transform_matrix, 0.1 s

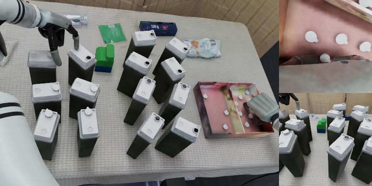R 367 -543 15, 4 -8 -100, 93 36 0, 31, tips -13 96 120, -29 121 145, -31 81 89, -41 86 70, -56 84 59. L 477 181 224, -55 -42 -72, 81 -46 -35, 94, tips -11 71 140, -2 152 148, 13 80 96, 28 85 79, 41 88 64. Camera -5 199 853, 47 -28 -83, -14 -96 25
right matrix: -0.355 0.934 0.035 0.367 0.930 0.357 -0.082 -0.543 -0.089 0.004 -0.996 0.015; gripper: 0.031; thumb: -0.013 0.096 0.120; index: -0.029 0.121 0.145; middle: -0.031 0.081 0.089; ring: -0.041 0.086 0.070; little: -0.056 0.084 0.059
left matrix: 0.183 0.815 -0.550 0.477 0.779 -0.461 -0.424 0.181 -0.599 -0.351 -0.720 0.224; gripper: 0.094; thumb: -0.011 0.071 0.140; index: -0.002 0.152 0.148; middle: 0.013 0.080 0.096; ring: 0.028 0.085 0.079; little: 0.041 0.088 0.064

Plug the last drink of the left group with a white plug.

right matrix: -0.356 0.934 0.035 0.365 0.930 0.358 -0.083 -0.542 -0.090 0.003 -0.996 0.013; gripper: 0.024; thumb: -0.013 0.097 0.119; index: -0.029 0.119 0.145
left matrix: 0.184 0.817 -0.546 0.478 0.777 -0.461 -0.428 0.181 -0.602 -0.346 -0.720 0.223; little: 0.041 0.088 0.063
